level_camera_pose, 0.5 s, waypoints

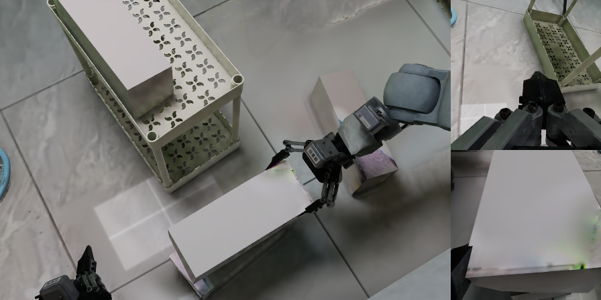R 99 998 271, -73 52 -44, -52 0 85, 99. L -235 967 164, -9 47 88, 88 -38 29, 0. Camera 1185, 0 94 34, 100 0 0
R525749318427552456448500585099 L441742291491547588588462529000

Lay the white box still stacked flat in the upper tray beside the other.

R560745333410537476474501597059
